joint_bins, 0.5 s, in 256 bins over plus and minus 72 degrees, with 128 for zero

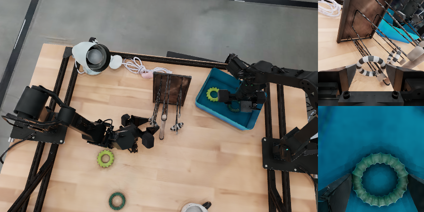R joints -48 103 52 -47 -4 -145, 186 -288 17, -14 -2 -99, -8 100 -1, 63. L joints -8 112 33 45 -39 124, 49 56 51, 53 -73 -44, -55 -69 48, 60. Camera -168 18 910, 32 2 -95, 11 -99 2

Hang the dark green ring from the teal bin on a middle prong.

128 128 128 128 128 128 70 128 128 128 128 128 128 238
